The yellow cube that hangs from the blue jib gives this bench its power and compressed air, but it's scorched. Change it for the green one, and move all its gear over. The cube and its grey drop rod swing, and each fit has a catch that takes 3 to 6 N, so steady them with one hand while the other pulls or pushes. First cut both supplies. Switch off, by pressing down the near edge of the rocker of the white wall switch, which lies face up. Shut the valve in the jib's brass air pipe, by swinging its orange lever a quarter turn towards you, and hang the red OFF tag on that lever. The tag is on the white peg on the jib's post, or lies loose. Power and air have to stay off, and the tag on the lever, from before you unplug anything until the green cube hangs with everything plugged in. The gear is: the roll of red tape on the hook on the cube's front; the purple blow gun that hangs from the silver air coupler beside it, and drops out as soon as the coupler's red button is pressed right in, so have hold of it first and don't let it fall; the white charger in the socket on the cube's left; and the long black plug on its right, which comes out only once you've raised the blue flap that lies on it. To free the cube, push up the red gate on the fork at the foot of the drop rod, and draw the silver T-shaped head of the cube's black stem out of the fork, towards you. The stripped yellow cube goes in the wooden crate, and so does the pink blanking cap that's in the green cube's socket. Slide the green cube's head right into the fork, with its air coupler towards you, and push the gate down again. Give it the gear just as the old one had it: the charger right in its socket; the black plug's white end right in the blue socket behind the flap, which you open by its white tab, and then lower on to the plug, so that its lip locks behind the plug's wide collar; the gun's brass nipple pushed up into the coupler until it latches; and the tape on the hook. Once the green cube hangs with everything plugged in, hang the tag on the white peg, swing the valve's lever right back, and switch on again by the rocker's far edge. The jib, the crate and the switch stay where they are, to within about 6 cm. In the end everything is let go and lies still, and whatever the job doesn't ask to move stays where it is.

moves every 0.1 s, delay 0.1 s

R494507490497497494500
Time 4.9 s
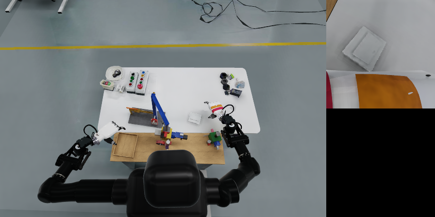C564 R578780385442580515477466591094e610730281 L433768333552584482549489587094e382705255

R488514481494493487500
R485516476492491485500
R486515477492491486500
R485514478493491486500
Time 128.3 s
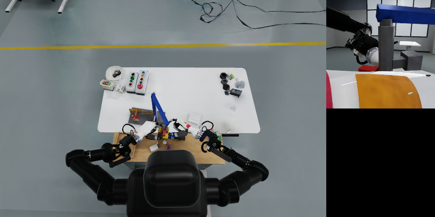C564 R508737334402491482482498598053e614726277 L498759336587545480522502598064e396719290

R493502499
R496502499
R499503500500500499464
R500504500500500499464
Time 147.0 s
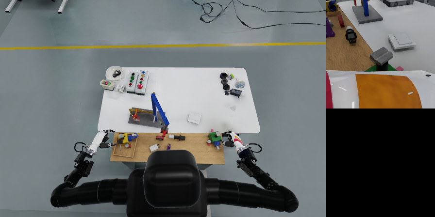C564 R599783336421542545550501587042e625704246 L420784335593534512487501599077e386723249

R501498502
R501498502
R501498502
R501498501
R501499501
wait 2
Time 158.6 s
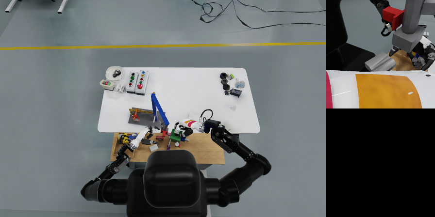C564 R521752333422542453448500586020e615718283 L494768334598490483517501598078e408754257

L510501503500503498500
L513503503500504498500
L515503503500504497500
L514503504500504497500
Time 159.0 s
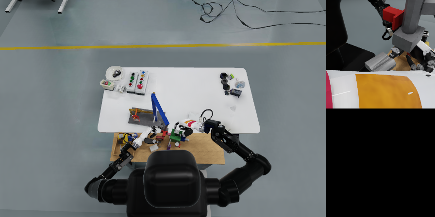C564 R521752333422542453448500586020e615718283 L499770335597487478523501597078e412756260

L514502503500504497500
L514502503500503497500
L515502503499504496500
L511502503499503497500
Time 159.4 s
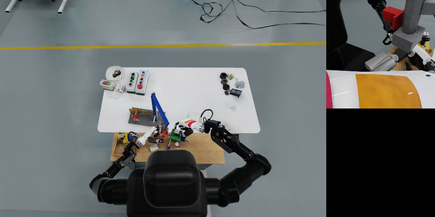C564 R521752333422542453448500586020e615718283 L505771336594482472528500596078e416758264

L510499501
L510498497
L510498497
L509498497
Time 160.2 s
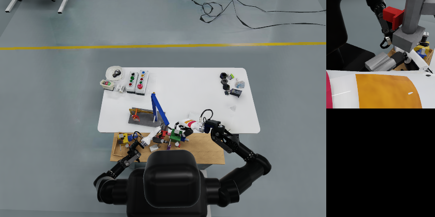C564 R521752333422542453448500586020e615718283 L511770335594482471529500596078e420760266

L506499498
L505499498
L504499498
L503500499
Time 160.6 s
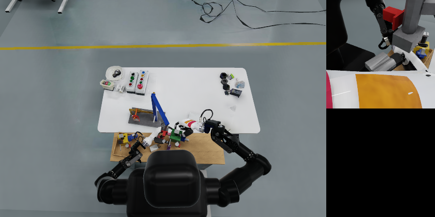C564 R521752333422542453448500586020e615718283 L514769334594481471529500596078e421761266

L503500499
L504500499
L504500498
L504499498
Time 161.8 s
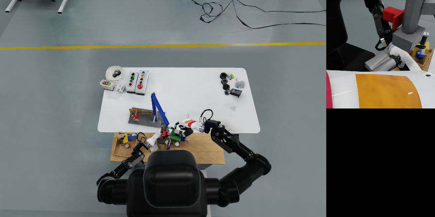C564 R521752333422542453448501586020e615718283 L518769333594481471529500596064e424762265

L500500500500500500487
L500501500500500500489
L500501499500500500489
L500500499500500500489
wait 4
R500500500500500500522
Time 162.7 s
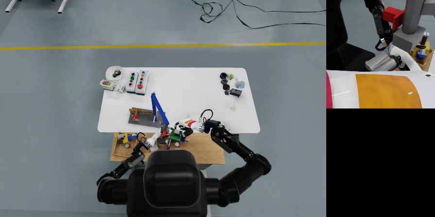C564 R521752333422542453448500586020e615718283 L518769333594481471529500596063e424762265

R500500501500500500522
R500500500500500500512
L499499502
L500499502
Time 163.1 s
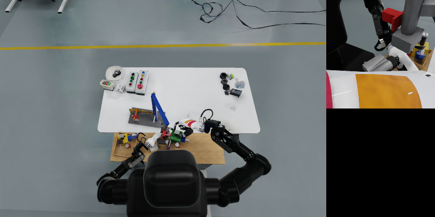C564 R521751333422541453448500586032e615717283 L518769333594482471529500596063e424762265

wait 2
R508494504
R516487509
R521483515
R521483514
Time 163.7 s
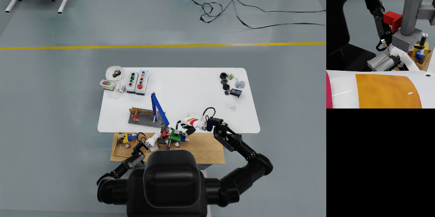C564 R526748336422541452448501585032e616715282 L518769333594482471529500596063e424762265

R513489509
R504496504
hold
hold
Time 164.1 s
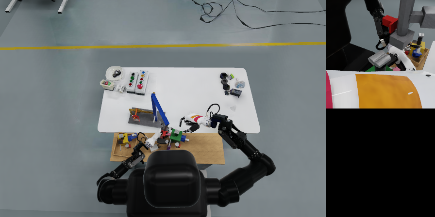C564 R529745338422542453448500586032e617713282 L518769333594482471529500596063e423761265

L495500496502499500490
L490500492504499500490
L487501491504499500490
L487501491504498500490
L488501491504498500490
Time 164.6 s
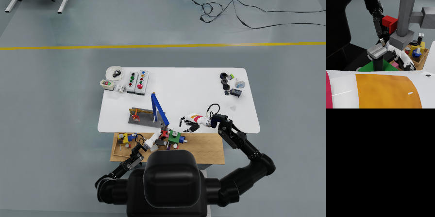C564 R529745338422542453448500586032e617712282 L515768330594482472528494596063e421761263

L489502491504499500490
L489502492504499501490
L492502494
L492501497500499500490
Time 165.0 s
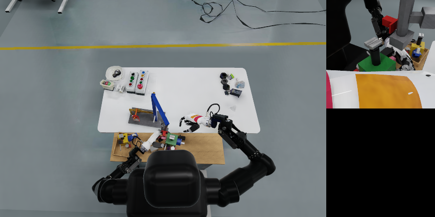C564 R529745338422542453448500586032e617712282 L510769327595484472526489596063e418760259

L492500498499498500490
L491500499498498501490
L492501498498498501490
L492501498498498501490
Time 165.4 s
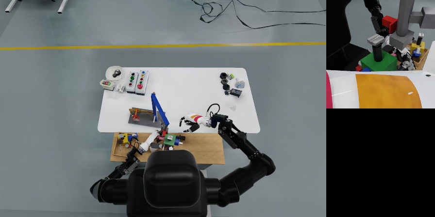C564 R529745338422542453448500586032e617712282 L507768327596484475524491597063e416759257

L493501498
L494501499498498500490
L495501499
L495501499
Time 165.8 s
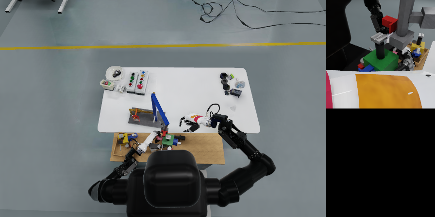C564 R529745338422542453448500586032e617712282 L505768326596483477522493597063e415758255

L495500499499499501490
L495500498
L495500498499499500490
L495501499
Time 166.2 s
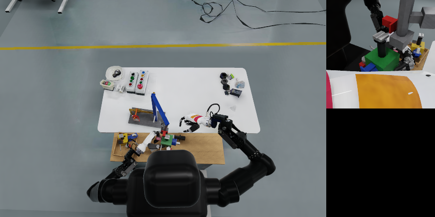C564 R529745338422542453448500586032e617712282 L503768326596484479520494598063e414758254

L496501499499499500490
L496501499
L495500499499499501490
L495500499499498501490
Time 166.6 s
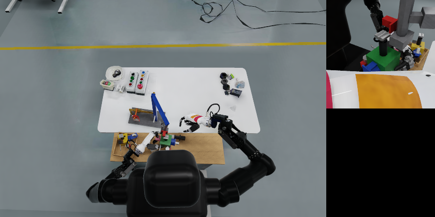C564 R529745338422542453448500586032e617712282 L501768326597484480519495598063e413757253

L495500498
L497501498
hold
hold
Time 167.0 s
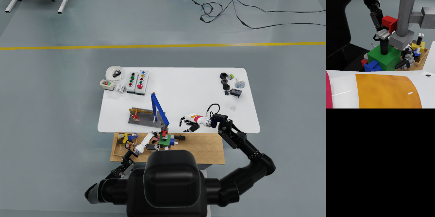C564 R529745338422542453448500586032e617713282 L500768326597484482518496598063e412757252

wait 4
R495498499498504506505
R490496498495507512505
R489499496494508513506
R488499496494508513505
R487498495494507514506
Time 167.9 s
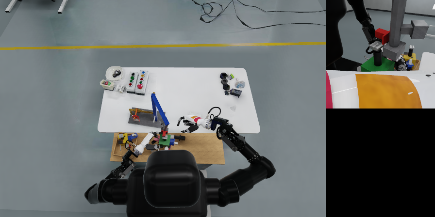C564 R525743337411523460459498591036e618717278 L500768326597484482518496598063e412757252

R487498495494507514505
R487497495494508514506
R486497495494508514505
R486497495494507514506
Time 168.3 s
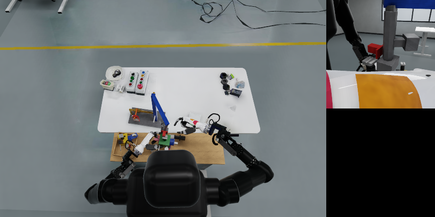C564 R519741336404501470470499595039e617723274 L500768326597484482518496598063e412757252

R486497495494507514506
R487497495494508514506
R486497495494508514505
R484497494496504508500
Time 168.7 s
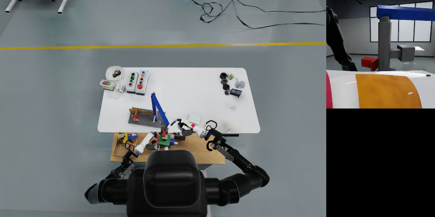C564 R514740335403482481481501598043e615729270 L500768326597484482518496598063e412757252

R483497494498500503500
R489497497
R491497498
R490498498
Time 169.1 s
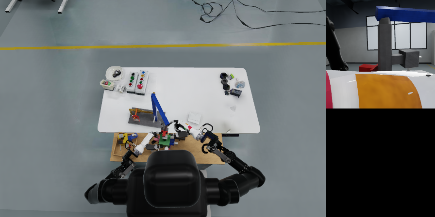C564 R509739334404477484482503598044e612734270 L500768326597484482518496598063e412757252

R490497497
R492498497
R495499498500500500467
R498499499500500500467
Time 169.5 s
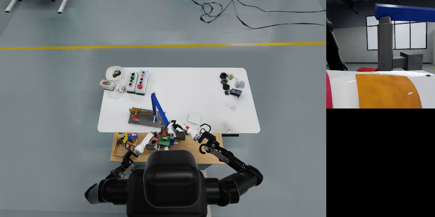C564 R506738333404476484482503598030e611735272 L500768326597484482518496598063e412757252

R499499500500500500488
R499499499501500500489
R499500499501500500489
R501500501502500497490
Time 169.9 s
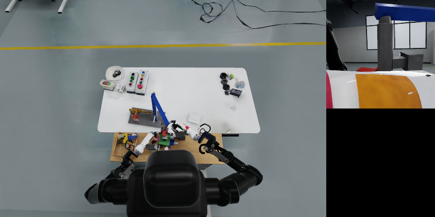C564 R506738333404477484483503598030e611734272 L500768326597484482518496598063e412757252

R504500502504500494490
R505499503506500492490
R505500503506500492490
R503500501503500496490
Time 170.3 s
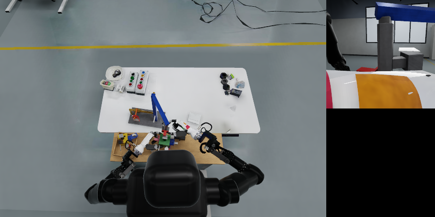C564 R507738334402486483483499599030e612733273 L500768326597484482518496598063e412757252

hold
hold
hold
L500500502499500500490
L501500504
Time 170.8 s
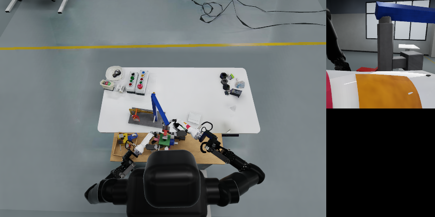C564 R508738335402488483483497599030e612732273 L500768326597484482518496598063e412757252

L501499504
L501500505
L500500505
L500500506
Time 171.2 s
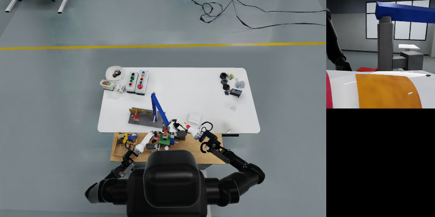C564 R508738335402488483483497599030e612732273 L500768327597484482518497598063e412757253

L501500506
L501500506
L501499505
L500500505
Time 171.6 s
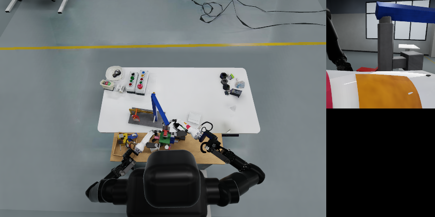C564 R508738334402488483483497599030e612732273 L501768329597484482518497598063e413757254

L500500505
L501499506
L501499506
L501500506
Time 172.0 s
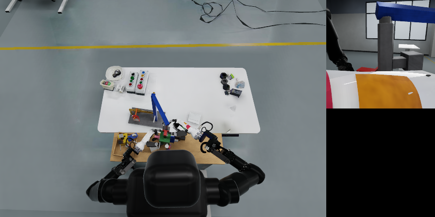C564 R508738334402488483483497599030e612732273 L501768330597484482518497598063e413758255

L501500505
L501499505
L500499506
L501500506
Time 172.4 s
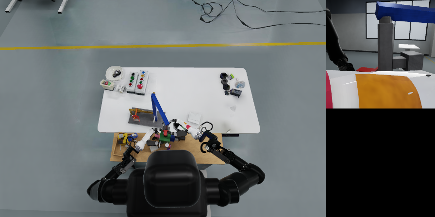C564 R508738334402488483483497599030e612732273 L501768332597484482518497598063e414758256

L501500505
L501499505
L501499505
L501500505
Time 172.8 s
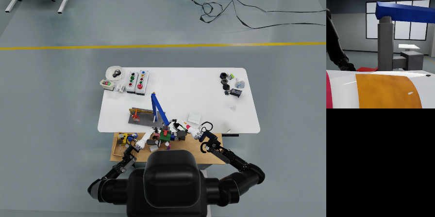C564 R508738334402488483483497599030e612732273 L501769333597484482518497598063e414758258

L500500506
L500499506
L501499506
L501499506
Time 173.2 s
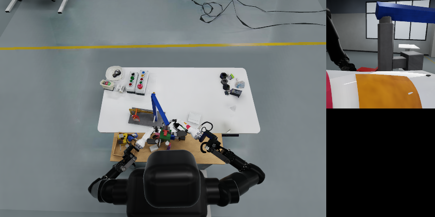C564 R508738334402488483483497599030e612732273 L502769335597484481518497598063e415758259

L500499506
L500499506
L501499506
L501499504
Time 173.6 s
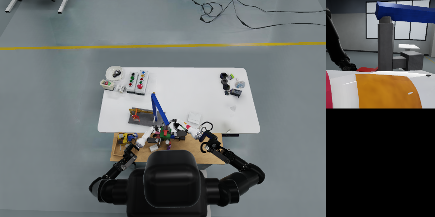C564 R508738334402488483483497599030e612732273 L502769337597484482518497598063e415759260

L500500502
hold
L500500502
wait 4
R502500501500499500514
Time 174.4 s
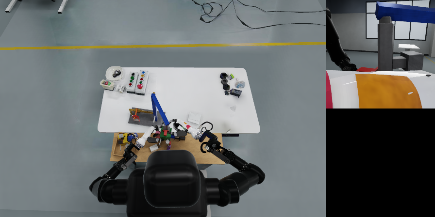C564 R508738335402488483483497599030e612732273 L502769337597484481518497598063e416759260

R503500501500499500508
R504500501500500499520
R505501502500501500519
R515502504500501500511
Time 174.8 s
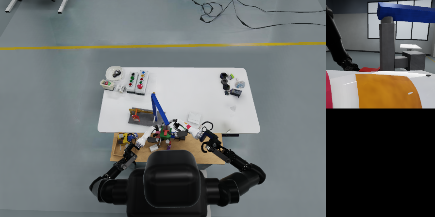C564 R509738334402488481482497598042e613731273 L502769337597484482518497598063e416759261

R526504507
R527496500506500498500
R523487490513497497500
R521484484514495496505
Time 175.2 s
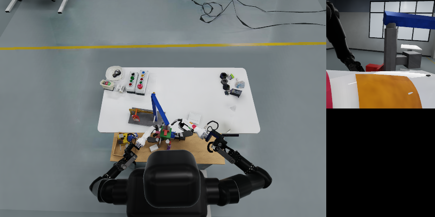C564 R517736333403490478479491597046e617726268 L502769337597484482518497598063e416759261

R521485484514496496505
R511490485514496497505
R501495487514495497500
R487501489514495497500
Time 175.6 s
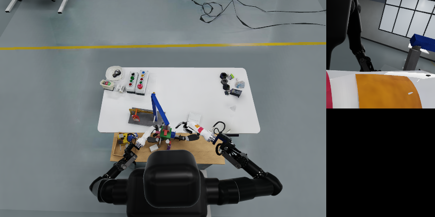C564 R522730326405499469470472591049e622719261 L502769337597484482518497598063e416759261

R479505491513496497500
R483503494507497499500
R486502496506498500500
R486503497508498499500
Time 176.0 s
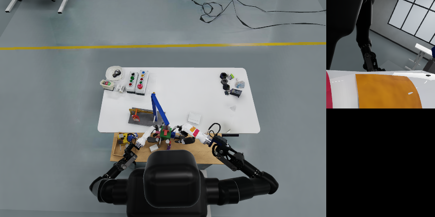C564 R515732322407508463463459584049e620723263 L502769337597484482518497598063e416759261

R487502497507498500500
R490501498505499500500
R492501499504499500500
R496500500
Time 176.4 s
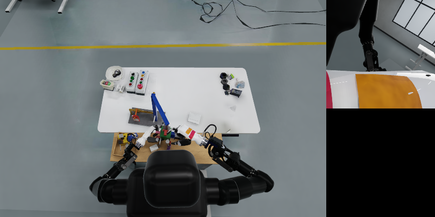C564 R510733320409512461460453579049e618727265 L502769337597484482518497598063e416759261

R499502502
R500505504
R500507504
R500507504
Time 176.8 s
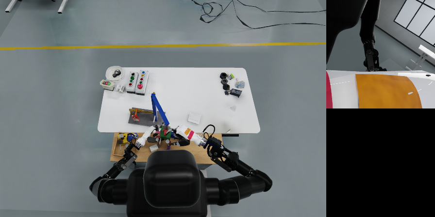C564 R509735319409512460460452578050e617728265 L502769337597484482518497598063e416759261

R500506503
R501503503
R501501503
R501501503
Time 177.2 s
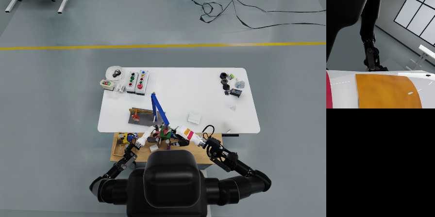C564 R509737320409512461460452578050e616729265 L502769337597484482518497598063e416759261

R501501503
R501500503
R501500503
hold
R501503501
R500506501
R500508500
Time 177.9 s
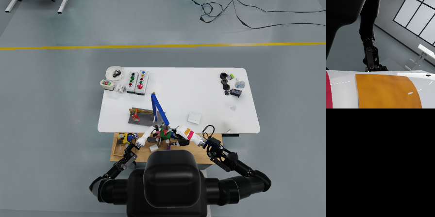C564 R509738320409513461460451578050e616730265 L502769337597484482518497598063e416759261

R500507500
R500508500
R500508500
R500508500
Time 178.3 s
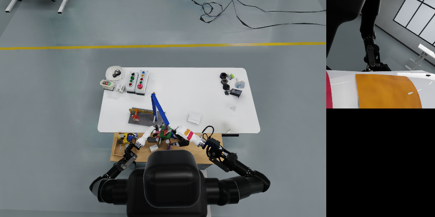C564 R509740320409512461460451578050e615731264 L502769337597484482518497598063e416759261

R500508500
R500508500
R500508500
R500508500
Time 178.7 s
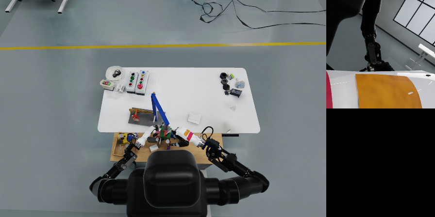C564 R509743321409512461461451578050e615732264 L502769337597484482518497598063e416759261

R500506500
R500508499
R501510499
R501510499
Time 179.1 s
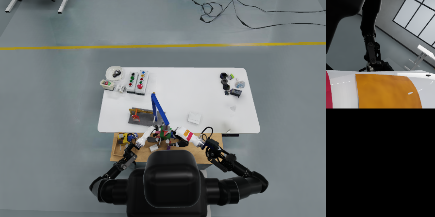C564 R509743321408511461461449577050e614733264 L502769337597484482518497598063e416759261

R500500500500500500500
hold
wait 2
R502488499
R503475498
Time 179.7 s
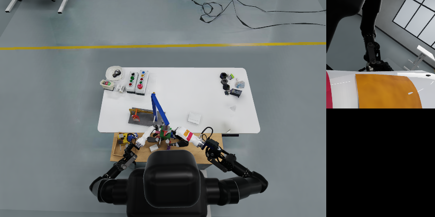C564 R509743321408511461461450577051e614733264 L502769337597484482518497598063e416759261

R502480499
R500494499
hold
hold
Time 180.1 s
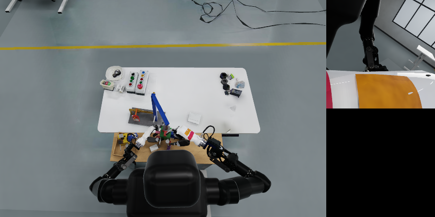C564 R510738320408511461461450577051e616730264 L502769337597484482518497598063e416759261

hold
R500489500
R500479499499500499500
R499487500
R499500500
R499507501
